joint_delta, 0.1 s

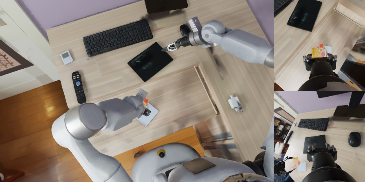R joints 22 47 -83 71 118 -39 -5, 642 -173 169, 32 49 -81, 30 -86 -41, 59. L joints 137 74 -56 -106 -123 16 -11, 410 66 74, 15 -19 -97, -80 -61 0, 89. Camera 196 171 1302, 24 -10 -97, -36 -93 1

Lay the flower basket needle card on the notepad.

R500500500500500500500499 L531505480481532494470494
